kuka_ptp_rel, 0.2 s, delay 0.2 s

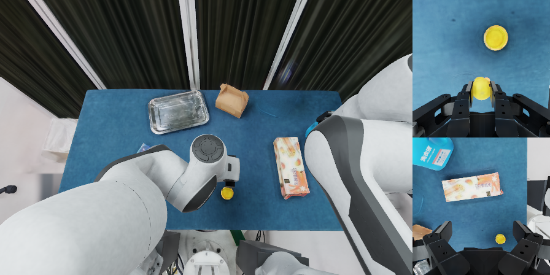R joints 1 -42 1 -153 0 112 46, 332 -245 326, 2 -1 -100, -100 -1 -2, 85. L joints -12 -9 -29 -164 -11 156 13, 276 30 101, 0 0 -100, -100 -2 0, 23. Camera 124 14 867, 37 5 -93, 11 -99 -1

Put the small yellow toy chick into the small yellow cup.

L: PTP_REL {A1 -0.52, A2 0.55, A3 -1.73, A4 1.26, A5 0.39, A6 -0.55, A7 -2.71}
L: GRIP(0.1)
